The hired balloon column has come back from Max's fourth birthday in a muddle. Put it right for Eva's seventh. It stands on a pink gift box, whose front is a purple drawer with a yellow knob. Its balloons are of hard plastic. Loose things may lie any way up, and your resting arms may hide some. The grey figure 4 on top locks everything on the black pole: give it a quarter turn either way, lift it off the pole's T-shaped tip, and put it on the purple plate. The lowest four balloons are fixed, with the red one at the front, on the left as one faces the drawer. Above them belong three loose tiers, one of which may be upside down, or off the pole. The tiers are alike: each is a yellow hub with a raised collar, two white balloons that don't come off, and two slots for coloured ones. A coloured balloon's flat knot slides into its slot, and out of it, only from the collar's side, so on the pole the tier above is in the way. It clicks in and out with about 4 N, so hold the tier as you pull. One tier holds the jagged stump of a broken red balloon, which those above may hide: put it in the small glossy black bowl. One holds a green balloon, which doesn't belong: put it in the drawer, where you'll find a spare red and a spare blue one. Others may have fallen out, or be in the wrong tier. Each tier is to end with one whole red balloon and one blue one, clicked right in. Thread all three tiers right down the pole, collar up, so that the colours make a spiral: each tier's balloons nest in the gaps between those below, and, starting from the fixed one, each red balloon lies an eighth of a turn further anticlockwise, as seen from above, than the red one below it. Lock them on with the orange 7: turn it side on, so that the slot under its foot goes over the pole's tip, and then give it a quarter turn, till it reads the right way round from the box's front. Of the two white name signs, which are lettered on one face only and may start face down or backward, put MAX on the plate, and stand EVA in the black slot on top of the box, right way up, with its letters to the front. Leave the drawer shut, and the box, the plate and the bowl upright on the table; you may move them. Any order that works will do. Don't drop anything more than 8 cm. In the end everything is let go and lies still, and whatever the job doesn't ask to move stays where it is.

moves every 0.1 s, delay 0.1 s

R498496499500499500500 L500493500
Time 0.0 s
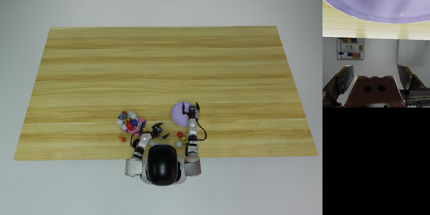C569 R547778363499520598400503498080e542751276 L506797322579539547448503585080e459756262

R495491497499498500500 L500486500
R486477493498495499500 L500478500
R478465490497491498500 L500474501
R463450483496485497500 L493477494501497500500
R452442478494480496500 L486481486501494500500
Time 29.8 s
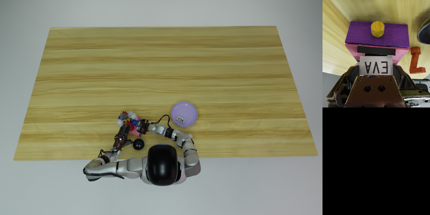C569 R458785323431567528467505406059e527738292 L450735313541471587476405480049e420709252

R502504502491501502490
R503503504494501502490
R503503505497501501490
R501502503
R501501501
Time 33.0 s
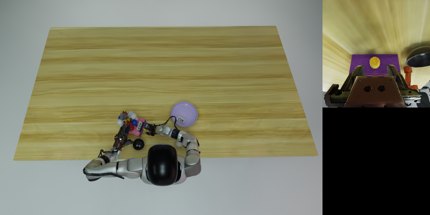C569 R471794319438576521467500406041e535741291 L450735313541471587476405480049e420709252

R492511503
R491515504
R493515505
R494513505
R495512505
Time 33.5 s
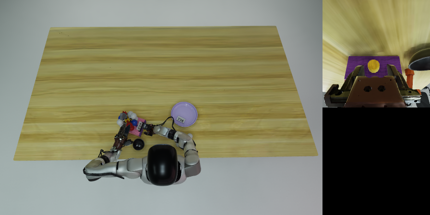C569 R467798320438575521467500406041e530741290 L450735313541471587476405480049e420709252

R499508504500501499460
R501504503500500499460
R501501500499499499474
R500501498499499499479
R500501498499500499479
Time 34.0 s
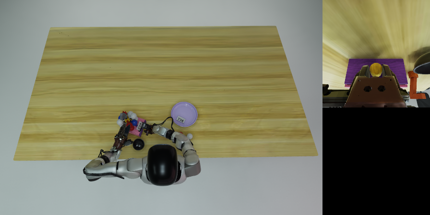C569 R466800321438575522466500406021e526741289 L450735313541471587476405480049e420709252

R500501498499500499479
R500501498
R500501498
hold
hold
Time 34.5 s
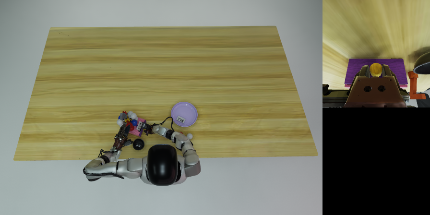C569 R466800321439576522466500406021e527742289 L450735313541471587476405480049e420709252

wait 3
R506501497 L499502499497500496493
R513501495 L499504498494501491493
R519500491 L498508497488501481500
R523500491 L497512495483501475500
R524500490 L497515493478501467500
R525500490 L497517492475501463500
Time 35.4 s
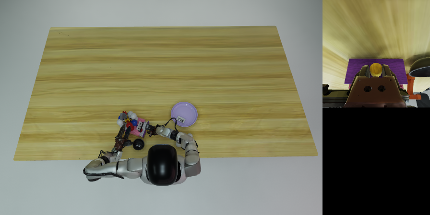C569 R473800319439576522466501406021e535743289 L449738312537476590455411495043e420710252

R525500489 L497517492473501460500
R526500490 L497517492473501460500
R525500490 L497517491473501460500
R525500489 L496517491474501460500
R522500490 L496515491476500463500
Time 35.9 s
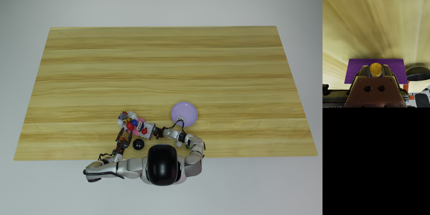C569 R484800315439576522466500406021e546743287 L449746309532496595415453526043e420710251

R519500491 L496513492479500467500
R517501493 L496510494484499476500
R516501493 L496508496489499483500
R517501493 L497506497493499492500
R520501494 L498503498497499496500
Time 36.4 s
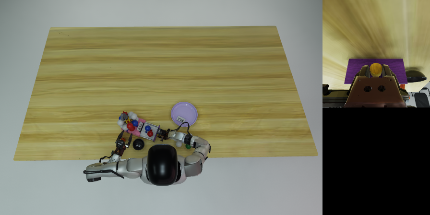C569 R492800311438575521467499406021e554741283 L448750306533508594406498533043e420711251

R521501495 L499502498
R521501496 L500501498
R522501497 L500502498
R522501497 L500502498
R522501497 L500502499
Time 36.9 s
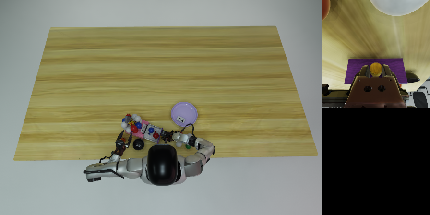C569 R499800308437575520467498406021e560740280 L448751306532509594405499533043e420711251

R522501498 L499501499
R523502498
R524502498
R524502498
R525502498
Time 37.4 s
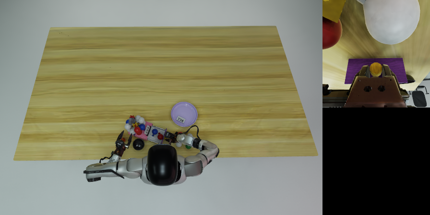C569 R504800305437575520467498405021e564738278 L448751306532509594405499533043e420711251

R524502498
R524502498
R519502500501501498519
R514502501501501498519
R510502503502502498515
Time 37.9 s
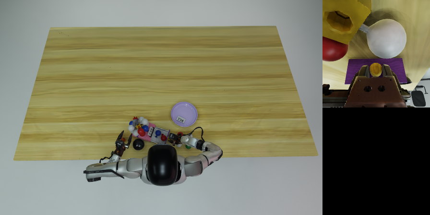C569 R511800303437576519468497405037e568736275 L448751306532509594405499532043e420711251

R506500505
R506499506
R505498506
R503498505
R502499503
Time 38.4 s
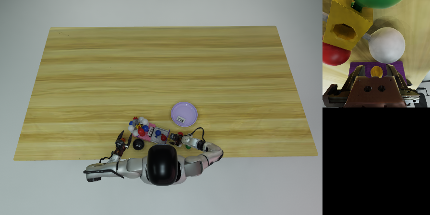C569 R512801303438576521467499406039e568735274 L448751306532509594405499532043e420711251

R501499502
hold
hold
hold
hold
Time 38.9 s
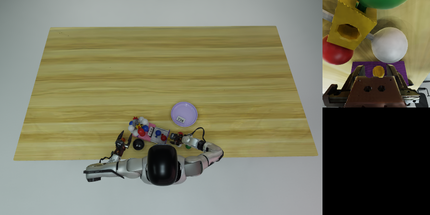C569 R512800304438576522466500406039e569735274 L448751306532509594405499532043e420711251

hold
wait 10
R506493498 L503499502498500501500
R512486496 L505498503496500501500
R513481495 L512496508490500502500
R510480493 L517494513485499502500
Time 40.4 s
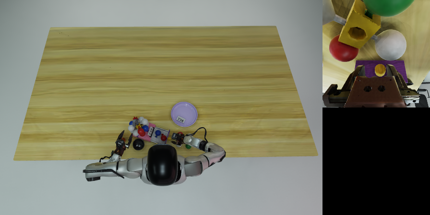C569 R517797303439576523466501406039e571732272 L449750307533514593406499533043e420707253

R509479496500501507500 L522494519481498503500
R509478499502502513500 L525496521479497502500
R510483500505503517500 L521500519485498501500
R514489501508503516500 L515503514490499499500
R513496500507502512500 L508503508496500499500
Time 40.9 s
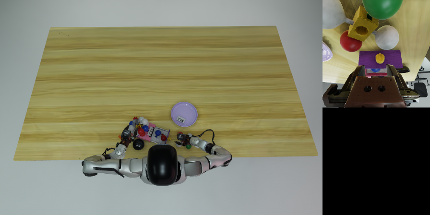C569 R522789302429564528462499407039e576727267 L457749315529538588405501531043e422697258

R511500500506500507500 L505500505
R507501500503500504500 L504498502
R503501499 L503496502
R501501498 L503496502
R500502498 L503496502
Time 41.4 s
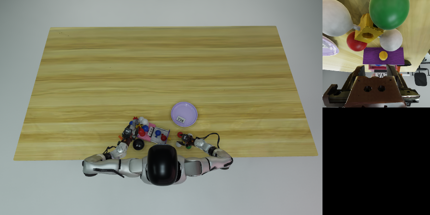C569 R525789302425558532462502408039e576728264 L457750315529540587405502530043e422697258

R500502498 L503497502
R501503498 L502498501
R501502498
hold
hold
